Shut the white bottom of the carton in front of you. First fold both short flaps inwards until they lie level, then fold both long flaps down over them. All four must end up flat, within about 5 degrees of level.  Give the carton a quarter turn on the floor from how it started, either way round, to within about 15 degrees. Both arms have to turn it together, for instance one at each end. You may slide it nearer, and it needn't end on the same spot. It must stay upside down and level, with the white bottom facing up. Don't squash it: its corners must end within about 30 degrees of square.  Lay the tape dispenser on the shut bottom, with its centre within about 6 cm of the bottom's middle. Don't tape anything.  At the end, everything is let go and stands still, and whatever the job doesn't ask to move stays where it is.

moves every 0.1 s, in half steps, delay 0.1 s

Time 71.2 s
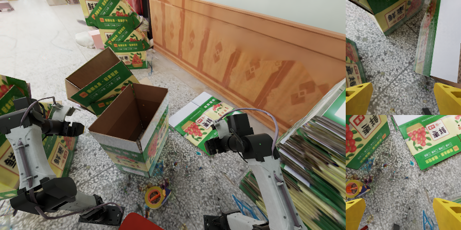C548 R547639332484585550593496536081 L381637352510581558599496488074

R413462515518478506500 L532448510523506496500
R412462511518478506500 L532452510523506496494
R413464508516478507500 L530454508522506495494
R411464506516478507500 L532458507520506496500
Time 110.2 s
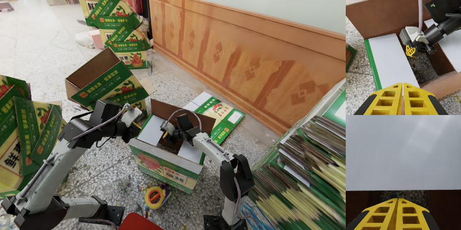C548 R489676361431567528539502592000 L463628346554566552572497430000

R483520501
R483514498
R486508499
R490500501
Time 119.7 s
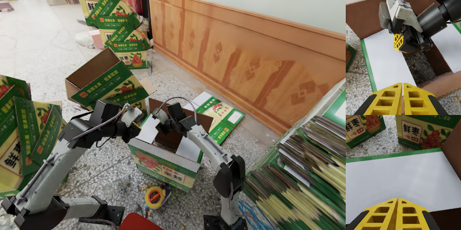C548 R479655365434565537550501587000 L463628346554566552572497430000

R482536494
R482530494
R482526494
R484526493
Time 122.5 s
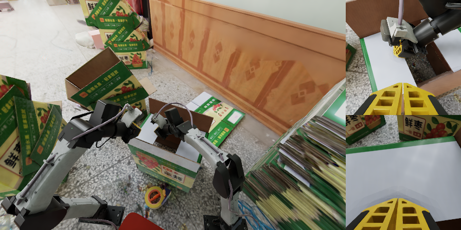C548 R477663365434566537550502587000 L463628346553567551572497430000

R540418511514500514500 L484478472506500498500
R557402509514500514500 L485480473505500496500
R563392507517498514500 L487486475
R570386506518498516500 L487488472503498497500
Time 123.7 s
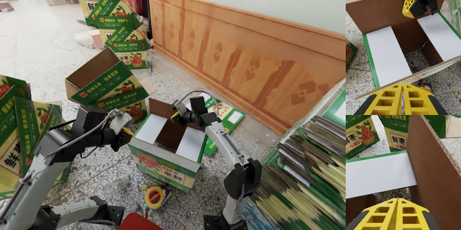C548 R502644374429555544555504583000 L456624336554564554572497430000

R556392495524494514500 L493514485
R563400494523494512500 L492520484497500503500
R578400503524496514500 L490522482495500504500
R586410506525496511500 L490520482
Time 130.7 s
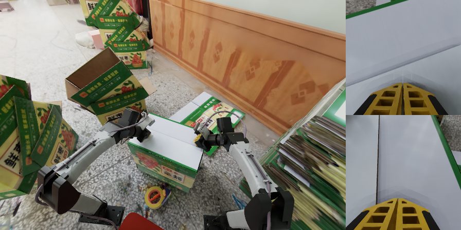C548 R531662347434567534549505587000 L467663365547574548573498432000

R502456506517500502500 L498446488515500490514
R505444509523500502500 L495430473519500489506
R509448508520500502500 L489426444515502490511
R515460506514500501500 L488432424509502492507
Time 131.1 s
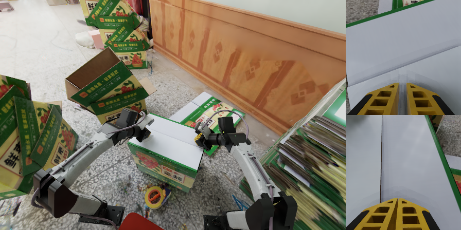C548 R531657347433564538549500587000 L466659364549570552573499432008

R515472503508500501500 L488450424503502495506
R521480501 L492468418499502496513
R524480501 L489482415496502498513
R526478499504500499500 L487486407496504498506
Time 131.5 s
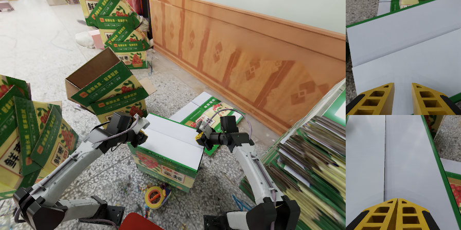C548 R532654346432563538548498588000 L464652353551569552572499431023

R526478499 L486490408499504498513
R525478502 L486498408499504498513
R525480502504500499500 L487506409497504500506
R526480499 L488522417498502501509
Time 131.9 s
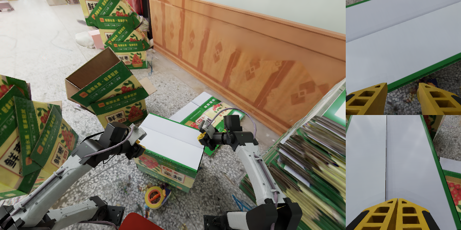C548 R534652345432563537547499588000 L462653338552571548569498428038

R527480501503498500500 L490534422497502503509
R524484501 L491538432497502503505
R524484504 L492550447495500504500
R524490504500500500500 L495560457494500505500
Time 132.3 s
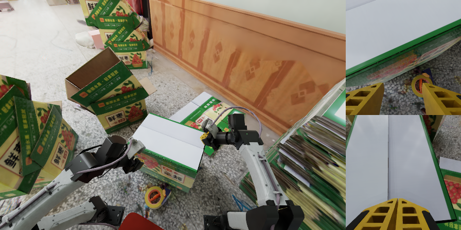C548 R537649343431563537547499588000 L461660325552573544566498425047

R525490502 L498566463495500507500
R525490505 L501568470497502505500
R525494505500498500500 L501570476495500504500
R525494505 L502570477495500504500
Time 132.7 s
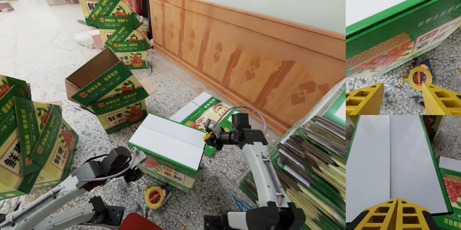C548 R540647341431563536547500588000 L461673319550577540564498424047

R525494508500498500500 L503572479495502504500
R526496507 L503572482495502504500
R525498508497500500500 L503564485
R525498508 L504566486497502505500
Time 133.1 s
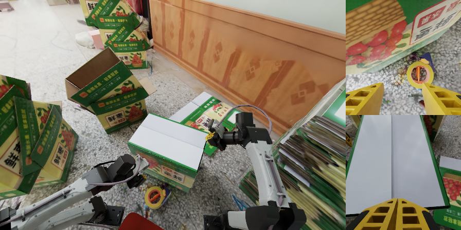C548 R542645340431563535546501589000 L462687317548580537563498422047

R525496508 L505572488497502505500
R525498508497498500500 L504564489
R525498508 L503570487495500507500
R523500509 L505572488497500505500
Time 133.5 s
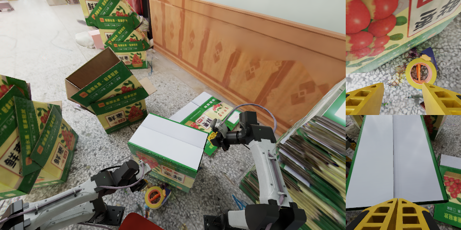C548 R545643338430564533545503589000 L463699315546582535562498421047

R519502510 L505552491
R515502511 L498552488
R515504511 L504552492500500500500
R513508513 L502564490
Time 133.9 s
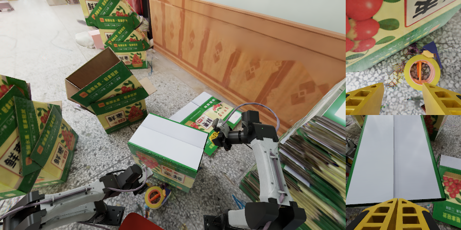C548 R546642338430564533544502590000 L463710314545583534561498421047

R513508513 L500568487
R512508514 L500564487
R512508514 L500558487
R509508511 L497542490
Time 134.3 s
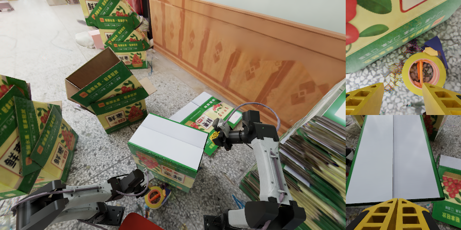C548 R547642339430564533544502590000 L464721313546583533561498420047

R505504503 L498534491
L503528495500500500500
L503528495
L499524493
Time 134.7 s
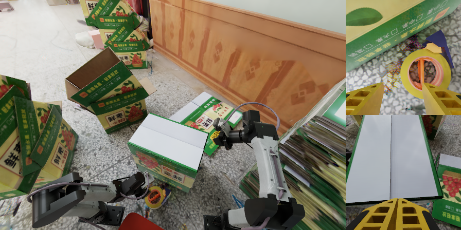C548 R548643340430564533545503589000 L464728312545583533561498421047

L501514494
L505510496
L506510498
L505514496
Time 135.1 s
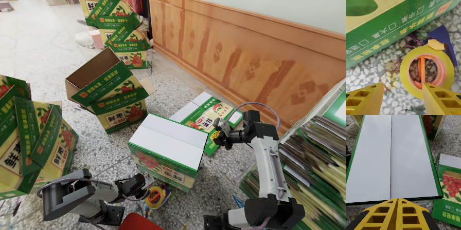C548 R548643340430564533545503589000 L464731312545583532560498420047

L502516496
L502512496
L502506496
L503500497
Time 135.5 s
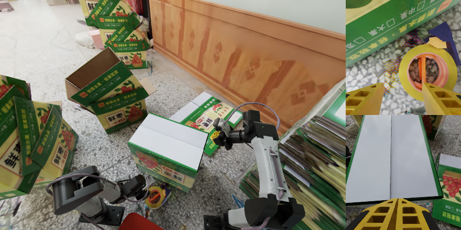C548 R548643340430564533545503589000 L463734311544584532560498420047

L504498499
L506496501
L506496501
L506496501
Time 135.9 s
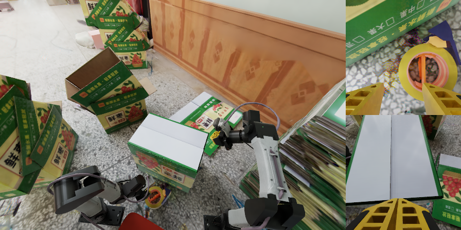C548 R548643340430564533545503589000 L463734311544584532560498420047

L504496502
L504496502
L504496502
L504496502
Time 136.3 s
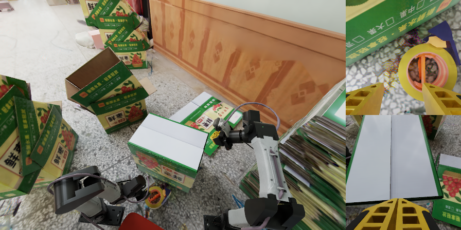C548 R548643339430564533545503589000 L463734311544584532561499421047

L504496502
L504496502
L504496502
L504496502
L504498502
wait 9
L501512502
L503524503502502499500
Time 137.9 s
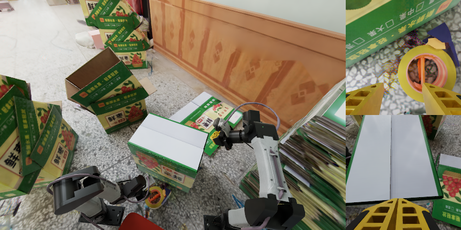C548 R548643339430564533545503589000 L464734311545583533561498421047

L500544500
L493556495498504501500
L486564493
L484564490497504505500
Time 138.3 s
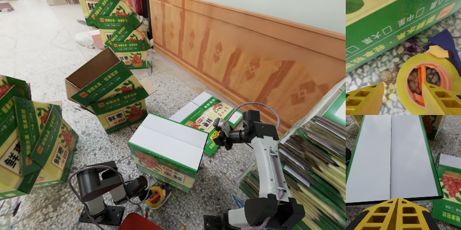C548 R548643339430564533545503589000 L468739313549580535560498420047

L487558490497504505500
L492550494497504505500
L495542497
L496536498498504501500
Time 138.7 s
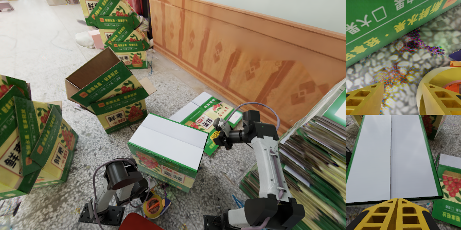C548 R548643339430564533545503589000 L468747313549580535560498420047

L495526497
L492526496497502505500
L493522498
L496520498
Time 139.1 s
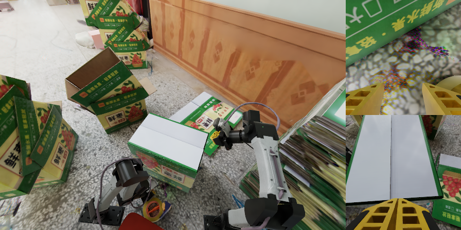C548 R548643339430564533545503589000 L469751314550579535560498420047

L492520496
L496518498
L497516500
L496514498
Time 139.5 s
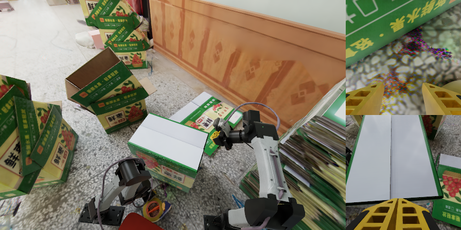C548 R548643339430564533545503589000 L470753315549580535560498420047

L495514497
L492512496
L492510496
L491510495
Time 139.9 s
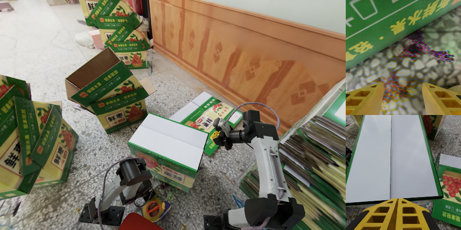C548 R548643339430564533545503589000 L471754316549579536560499420047

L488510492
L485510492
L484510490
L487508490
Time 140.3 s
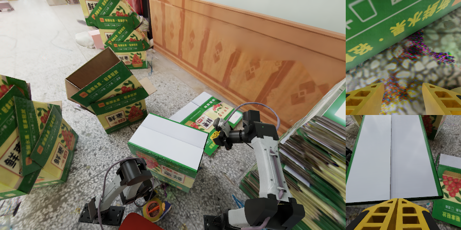C548 R548643339430564533545503589000 L472754316549579536560499420047

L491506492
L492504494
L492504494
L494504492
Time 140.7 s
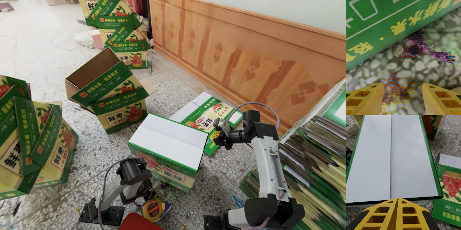C548 R548643339430564533545503589000 L471754316549580535560499420047

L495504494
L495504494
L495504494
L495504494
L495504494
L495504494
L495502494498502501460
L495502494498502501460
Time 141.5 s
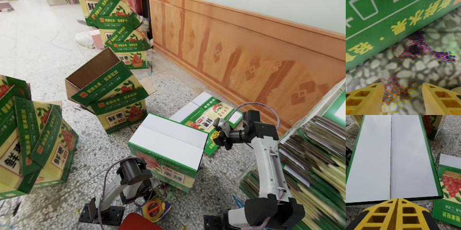C548 R548643339430564533545503589000 L471755316549580535559499420036

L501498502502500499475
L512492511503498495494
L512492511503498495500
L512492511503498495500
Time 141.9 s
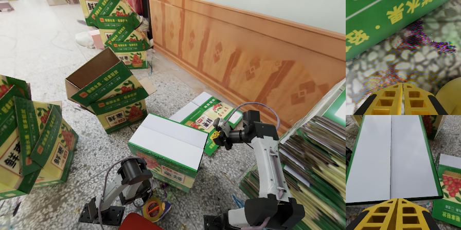C548 R548643339430564533545503589000 L469756314548582533558499419000

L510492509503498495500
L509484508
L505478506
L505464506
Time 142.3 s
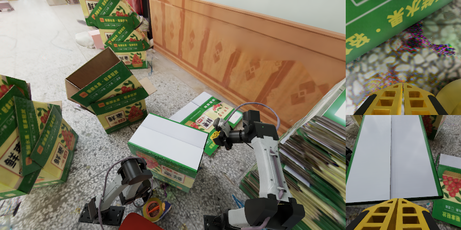C548 R548643339430564533545503589000 L470755314548581533558499419000

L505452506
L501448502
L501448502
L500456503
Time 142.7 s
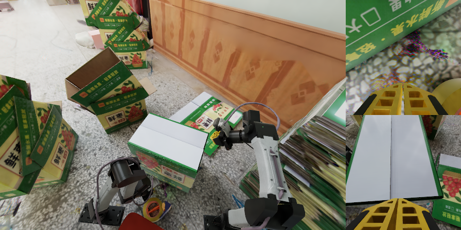C548 R548643339430564533545503589000 L470749315549581533558499419000

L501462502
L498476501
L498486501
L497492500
